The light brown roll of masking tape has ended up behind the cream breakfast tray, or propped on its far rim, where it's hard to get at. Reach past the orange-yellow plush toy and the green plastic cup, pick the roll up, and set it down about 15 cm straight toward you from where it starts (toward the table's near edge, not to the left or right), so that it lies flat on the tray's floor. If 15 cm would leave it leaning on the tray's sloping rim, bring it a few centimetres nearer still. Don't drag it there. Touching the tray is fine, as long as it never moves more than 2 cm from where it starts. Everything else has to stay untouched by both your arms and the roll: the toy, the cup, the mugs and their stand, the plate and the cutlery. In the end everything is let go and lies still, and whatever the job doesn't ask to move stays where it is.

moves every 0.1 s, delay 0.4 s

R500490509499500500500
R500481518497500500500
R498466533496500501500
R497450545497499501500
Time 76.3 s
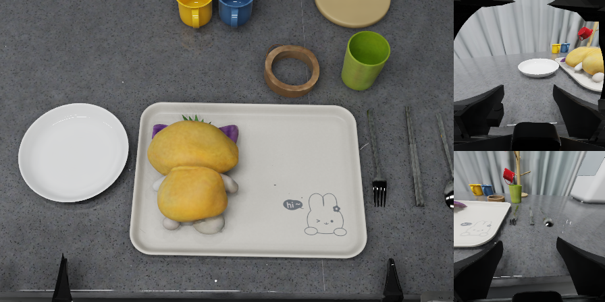C565 R578703299505528596600494497100 L428699299499520598599513498100

R493451549497498501500
R489458547497497501500
R487465544496496501500
R491474530
R490476530498497499500
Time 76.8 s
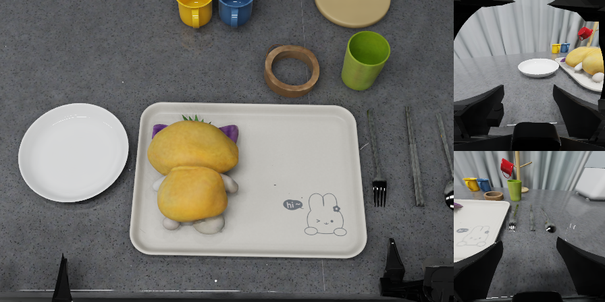C565 R578698308503540592600494499100 L428699299499520598599513498100

R487479532496497499500
R483476538494495500500
R488479527497497500500
R486481526497496499494
R481481529496495500494
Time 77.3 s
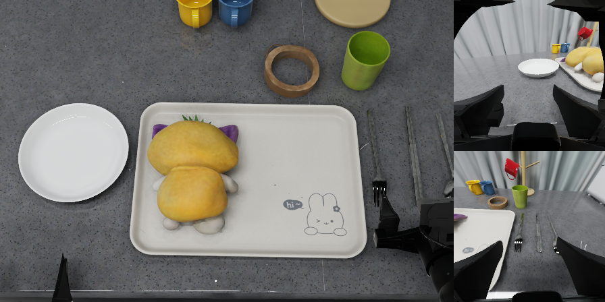C565 R573690322498548588600496504100 L428699299499520598599513498100

R477479535495494499500
R484480525497496499500
R482482523497496500490
R479483525497495500490
R473481531496494500495
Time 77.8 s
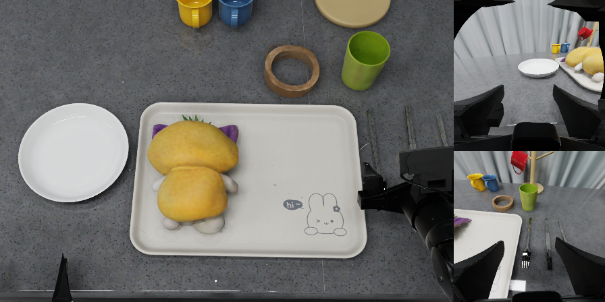C565 R566687335492558581599497511095 L428699299499520598599513498100

R481481521498495500500
R480481520498495499488
R476482522498495499488
R471481527497494499494
R480480517499496500500
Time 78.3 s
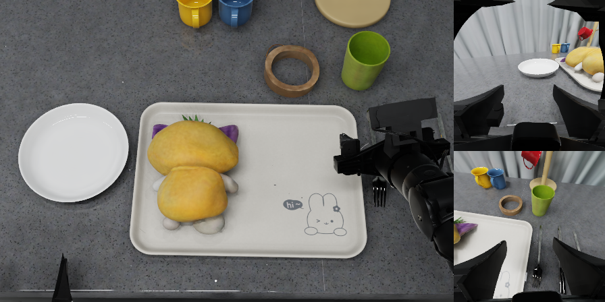C565 R557687347487566574598499519085 L428699299499520598599513498100

R480480517500496500488
R476481519499496500488
R470481524499495500494
R480478515500496500500
R480479514501497500490
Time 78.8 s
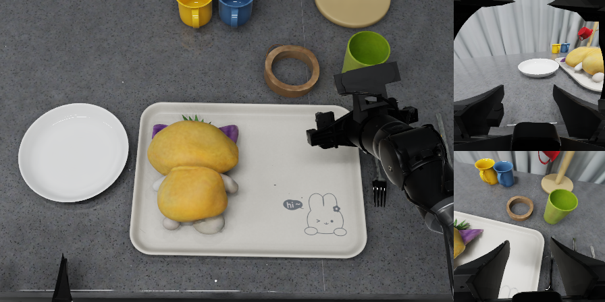C565 R548689357483573566597499526071 L428699299499520598599513498100

R479479516501497500490
R477479519502496501495
R482477514502497501500
R487475512504498501493
R491472510505499501493
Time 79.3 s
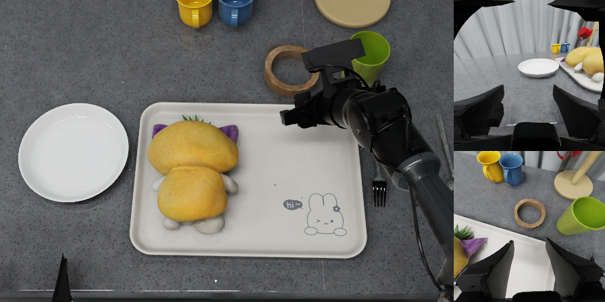C565 R538693366481578559595500531056 L428699299499520598599513498100

R493471509505499502500
R495469507506499502500
R497467505506499502500
R497466504506499501500
R497464504506499502500
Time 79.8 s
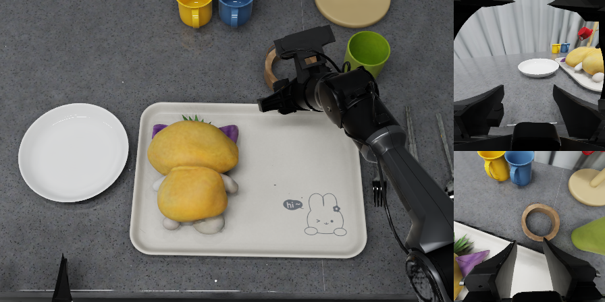C565 R530698374479581556594501534047 L428699299499520598599513498100

R497464503506499502500
R497463503506500502500
R498462501507500502500
R499460498506500502500
R501459498507500502500
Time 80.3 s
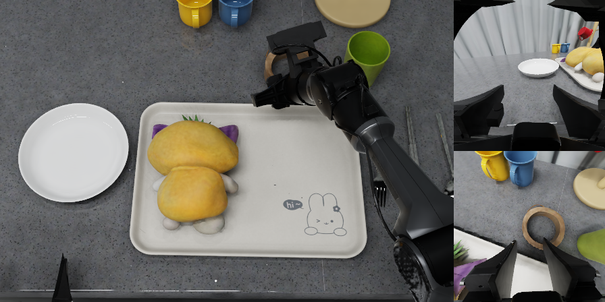C565 R528701377479581555594500535047 L428699299499520598599513498100

R502458498507500502500
R503458497507500502500
R503458497507500502500
R503461497506500502500
R502468498506500502500
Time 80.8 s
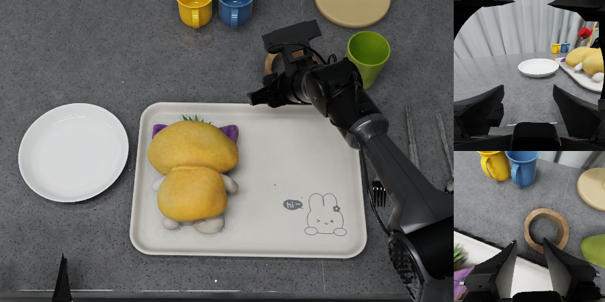C565 R526702378479581554593500536047 L428699299499520598599513498100

R502481499504500501500
R502493500
hold
hold
hold
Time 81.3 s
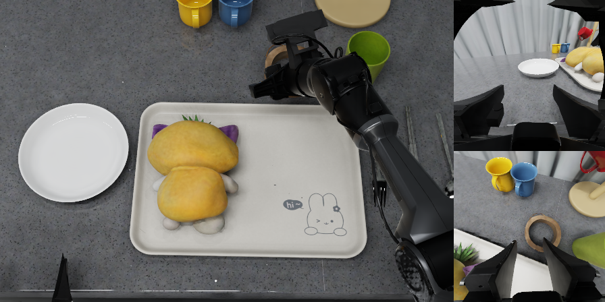C565 R526693378477578558593500536047 L428699299499520598599513498100

hold
R497506507
R494511513
R492518517
R490525518
R491526516
R491524515
R492520512
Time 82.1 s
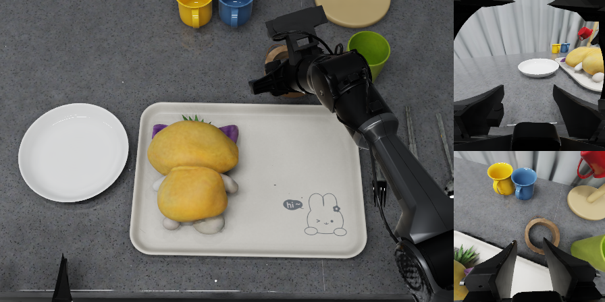C565 R526693380477577559593500536047 L428699299499520598599513498100

R493516510
R493512507
R494510506
R495508504
R495507502
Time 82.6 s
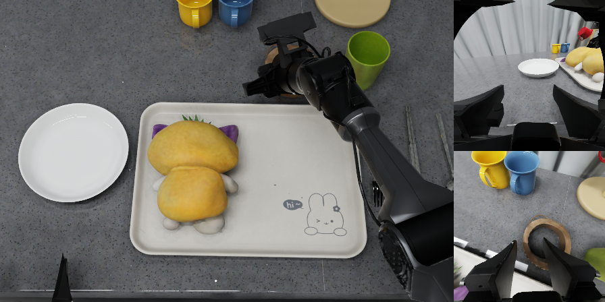C565 R524703385478578558593500536047 L428699299499520598599513498100

R496505501500500501460
R496504501500500501460
R496504500500500500469
R497503500500500500487
R496503500500500500487
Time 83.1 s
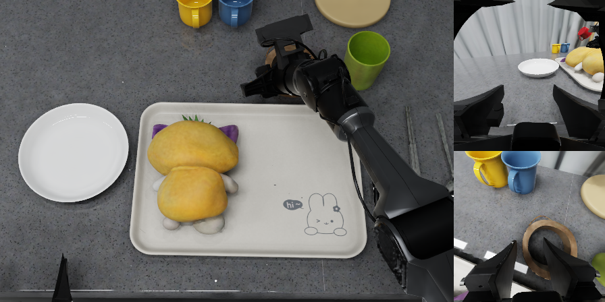C565 R524706387478578559594500535040 L428699299499520598599513498100

R496503500500499500487
R497496499
R497489499
R498481497
R499473495
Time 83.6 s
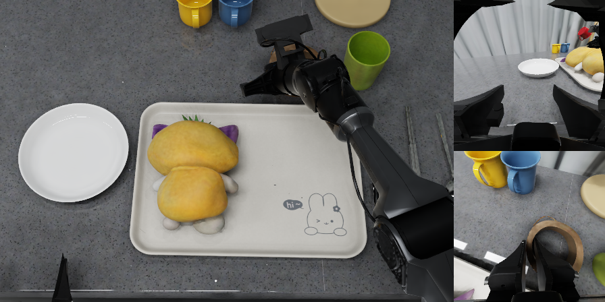C565 R524706387478578559594500535014 L428699299499520598599513498100

R500470493
R500468491
R499473493
R499479496
R499485498
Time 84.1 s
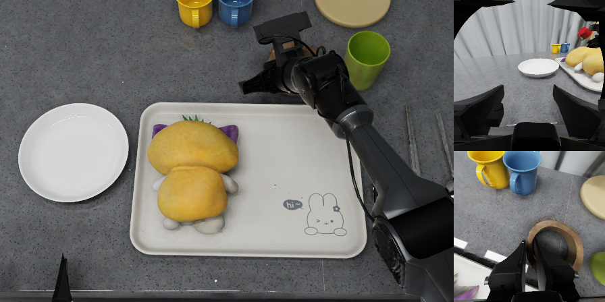C565 R523704386479579558594500535014 L428699299499520598599513498100

R499487498
R499487498
R499487498
R499489499
R499492499
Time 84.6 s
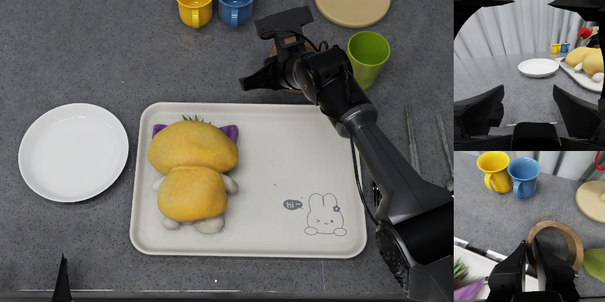C565 R523700385479579558594499535014 L428699299499520598599513498100

R499497499
hold
hold
hold
hold
